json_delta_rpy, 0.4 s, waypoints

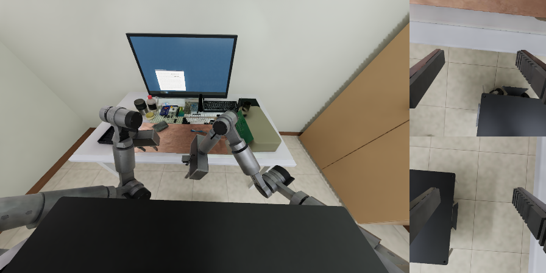R 381 82 150, -3 42 -91, 100 8 0, 58. L 492 296 149, 25 3 -97, 10 -100 0, 59. Base. Head 0 50. Camera 145 -3 666, 66 1 -75, 3 -100 1

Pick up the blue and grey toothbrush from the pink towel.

{"right": {"position": {"x": -0.2, "y": 0.1, "z": 0.0}, "rotation": {"roll": 0.0, "pitch": 0.0, "yaw": 0.1}}, "left": {"position": {"x": 0.1, "y": 0.1, "z": 0.0}, "rotation": {"roll": 0.1, "pitch": -0.1, "yaw": 0.0}, "grip": 0.63}, "base": {"forward": 20.0, "left": -1.7, "turn_left": -0.2}}
